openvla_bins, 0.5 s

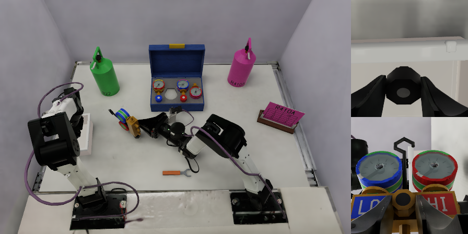R -149 26 983, -80 -52 31, 0 52 86, 22. L -453 71 1010, -53 48 70, -9 -85 52, 32. Camera 939, 0 -52 -85

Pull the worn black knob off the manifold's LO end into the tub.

128 128 128 128 128 128 0 128 129 128 129 128 128 0
